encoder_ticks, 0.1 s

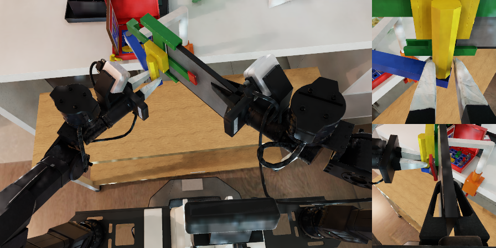R joints 56 88 -86 13 -13 5, 242 -17 304, 72 66 -24, 68 -74 0, 9. L joints -25 88 -46 -32 -21 0, 319 108 220, 69 -72 -11, -72 -69 0, 20. Camera 6 55 705, 38 -3 -93, -6 -100 0
2690,3050,1075,2194,1897,2106,9,1768,3045,1526,1686,1809,2051,20

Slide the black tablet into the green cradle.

2688,3051,1074,2195,1900,2106,0,1768,3045,1526,1686,1809,2051,0
